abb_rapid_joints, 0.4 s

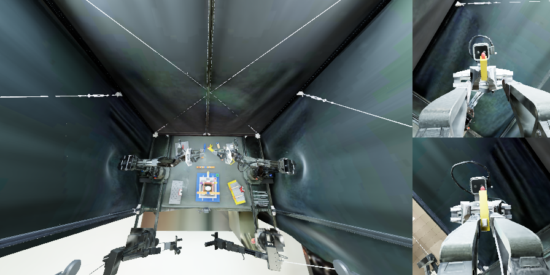R joints -10 -26 31 5 -24 35, 73 -45 485, 18 93 32, 80 5 -60, 9. L joints 2 -23 26 -37 -27 0, 66 31 484, 28 -91 29, -80 -5 60, 38. Camera -180 15 1234, 43 -1 -90, 1 -100 1
T_ROB_R: MoveAbsJ [-9.8,-26.0,30.5,4.5,-24.1,34.9], vmax, fine, tool0;
T_ROB_R: g_MoveTo 9.0;
T_ROB_L: MoveAbsJ [1.6,-22.6,25.7,-36.6,-26.8,-0.1], vmax, fine, tool0;
T_ROB_L: g_MoveTo 37.8;

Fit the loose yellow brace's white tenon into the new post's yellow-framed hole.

T_ROB_R: g_MoveTo 0.0;
T_ROB_L: MoveAbsJ [2.6,-19.4,22.2,-35.3,-26.0,-1.5], vmax, fine, tool0;
T_ROB_L: g_MoveTo 38.5;
